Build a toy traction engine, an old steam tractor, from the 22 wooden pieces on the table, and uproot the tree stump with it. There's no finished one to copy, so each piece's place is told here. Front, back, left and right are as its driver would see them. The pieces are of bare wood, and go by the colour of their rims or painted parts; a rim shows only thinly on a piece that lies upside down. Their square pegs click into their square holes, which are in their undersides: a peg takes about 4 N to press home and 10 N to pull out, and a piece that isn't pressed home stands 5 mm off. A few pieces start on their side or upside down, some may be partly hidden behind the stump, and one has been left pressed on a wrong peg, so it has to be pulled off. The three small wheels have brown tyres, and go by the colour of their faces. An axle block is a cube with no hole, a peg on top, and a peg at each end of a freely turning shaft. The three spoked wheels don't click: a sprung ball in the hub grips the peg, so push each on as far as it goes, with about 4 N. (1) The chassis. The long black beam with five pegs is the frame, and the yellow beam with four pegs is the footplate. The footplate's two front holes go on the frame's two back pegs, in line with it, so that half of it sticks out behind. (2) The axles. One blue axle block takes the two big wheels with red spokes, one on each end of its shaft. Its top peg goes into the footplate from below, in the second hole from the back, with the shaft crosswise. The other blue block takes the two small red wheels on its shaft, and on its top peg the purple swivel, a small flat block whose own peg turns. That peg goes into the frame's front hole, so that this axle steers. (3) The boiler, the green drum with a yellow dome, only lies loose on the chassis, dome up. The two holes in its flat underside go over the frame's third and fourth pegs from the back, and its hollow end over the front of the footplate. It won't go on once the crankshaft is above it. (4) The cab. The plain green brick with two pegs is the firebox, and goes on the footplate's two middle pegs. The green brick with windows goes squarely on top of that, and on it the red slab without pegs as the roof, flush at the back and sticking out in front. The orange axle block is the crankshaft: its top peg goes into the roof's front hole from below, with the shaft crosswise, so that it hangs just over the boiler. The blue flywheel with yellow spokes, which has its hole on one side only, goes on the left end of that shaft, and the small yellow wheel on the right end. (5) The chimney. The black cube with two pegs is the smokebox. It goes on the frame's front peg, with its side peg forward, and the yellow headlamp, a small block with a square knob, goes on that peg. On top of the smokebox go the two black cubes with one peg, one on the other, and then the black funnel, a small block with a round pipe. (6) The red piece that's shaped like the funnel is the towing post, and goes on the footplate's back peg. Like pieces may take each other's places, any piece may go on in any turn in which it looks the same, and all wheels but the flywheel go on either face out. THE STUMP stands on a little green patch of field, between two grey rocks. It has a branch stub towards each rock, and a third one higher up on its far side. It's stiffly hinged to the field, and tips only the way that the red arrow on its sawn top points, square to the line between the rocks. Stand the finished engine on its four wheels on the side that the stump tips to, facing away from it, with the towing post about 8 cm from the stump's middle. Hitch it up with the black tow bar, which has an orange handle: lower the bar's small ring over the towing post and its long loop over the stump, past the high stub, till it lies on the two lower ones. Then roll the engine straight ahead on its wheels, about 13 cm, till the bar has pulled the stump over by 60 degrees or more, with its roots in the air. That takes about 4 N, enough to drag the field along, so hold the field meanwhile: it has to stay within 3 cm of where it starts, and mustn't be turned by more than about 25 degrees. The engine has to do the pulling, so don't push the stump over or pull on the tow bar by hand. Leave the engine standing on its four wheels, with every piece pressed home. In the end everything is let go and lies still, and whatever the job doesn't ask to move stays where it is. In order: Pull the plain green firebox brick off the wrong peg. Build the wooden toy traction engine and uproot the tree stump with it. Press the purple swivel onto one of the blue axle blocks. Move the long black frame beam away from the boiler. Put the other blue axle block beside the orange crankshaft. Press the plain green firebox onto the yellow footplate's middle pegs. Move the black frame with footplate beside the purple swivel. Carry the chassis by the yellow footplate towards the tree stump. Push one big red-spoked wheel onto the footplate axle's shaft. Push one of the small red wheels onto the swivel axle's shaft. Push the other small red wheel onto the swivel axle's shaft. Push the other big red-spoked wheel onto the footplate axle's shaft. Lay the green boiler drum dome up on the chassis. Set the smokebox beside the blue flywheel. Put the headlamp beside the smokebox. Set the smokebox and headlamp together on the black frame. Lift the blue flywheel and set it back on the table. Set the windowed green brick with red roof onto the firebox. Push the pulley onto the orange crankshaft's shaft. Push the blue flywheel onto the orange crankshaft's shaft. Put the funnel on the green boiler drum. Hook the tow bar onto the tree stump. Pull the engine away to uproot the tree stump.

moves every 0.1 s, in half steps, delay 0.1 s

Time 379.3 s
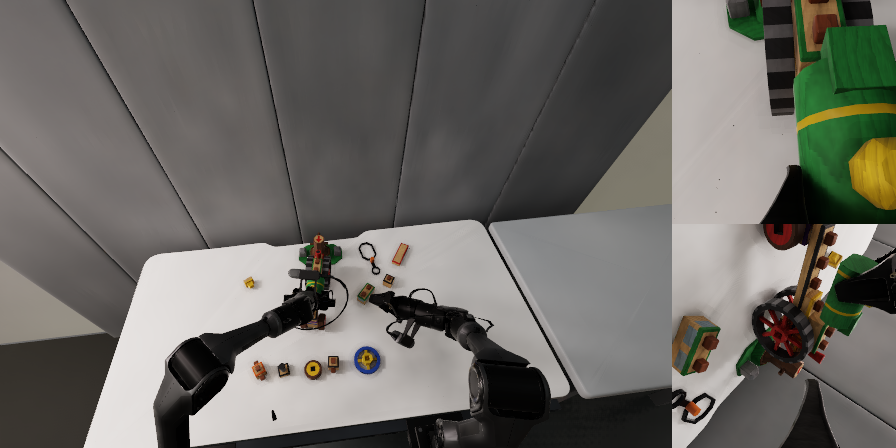C549 R524701354424547546444418491045 L480718370506578563599501489054

L493514510
L491512509
L491512509
L491510509
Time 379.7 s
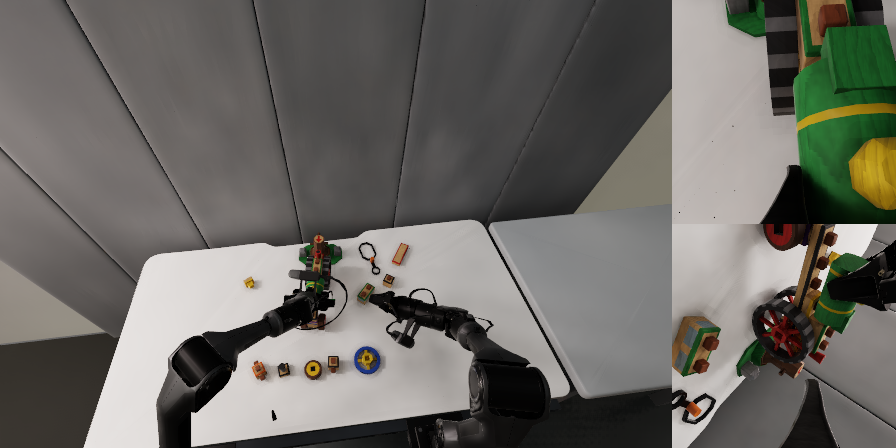C549 R524701354424547546444418491045 L480720371507578562599501489054

L492508506
L493506505
L493506505
L493506505
L493506505
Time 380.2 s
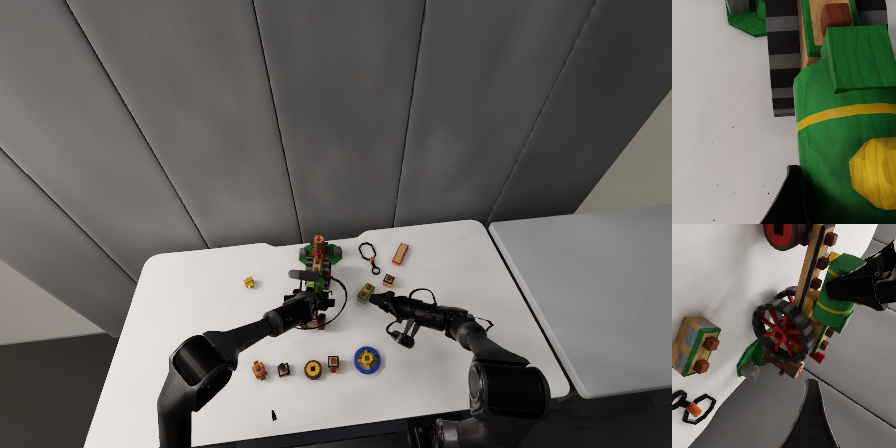C549 R524701354424547546444418491045 L479720371506578563599501489054

L493504505
L495500503
hold
hold
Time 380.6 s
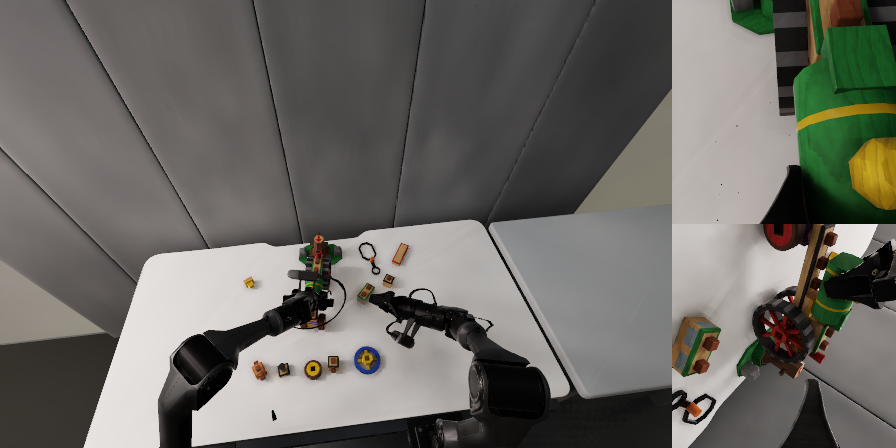C549 R524701354424547546444418491045 L478721371506578562599501490054

hold
L500500500
L501502502
hold
L500504500
hold
L503502500
L500504500
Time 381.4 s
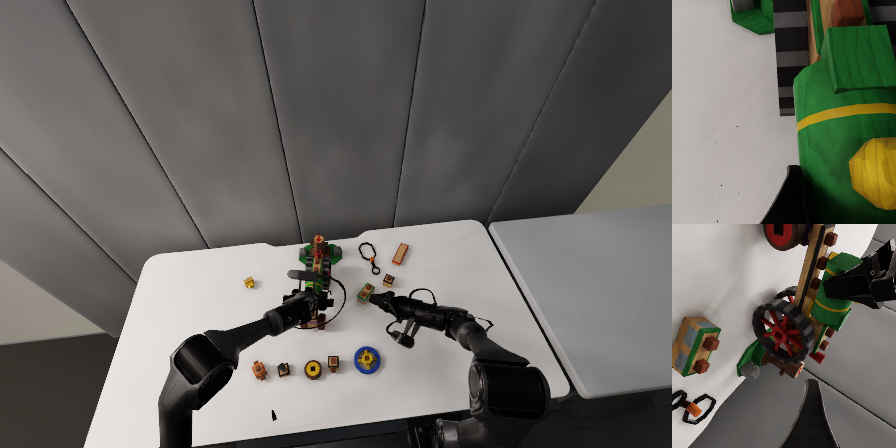C549 R524701354424547546444418491045 L478721371506578562599501490054

L500506500
L502506499
L502508499
L499508498
